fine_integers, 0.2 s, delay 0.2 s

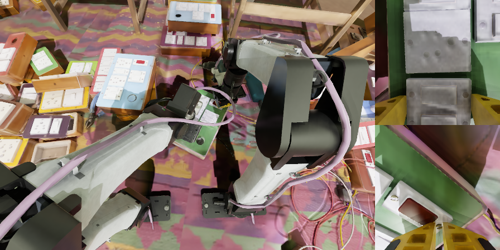R 342 -155 62, -2 -1 -100, 20 -98 0, 6. L 256 -6 58, 35 -20 -92, -49 -87 0, 57. Camera 40 8 564, 41 -4 -91, -5 -100 2
34238,-15465,6187,31188,3176,-269,600,25556,-610,5775,28785,-7544,6055,5703

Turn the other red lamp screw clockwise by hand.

34466,-15277,8910,30316,8056,-114,2080,25555,-700,5574,28708,-7501,6050,1589
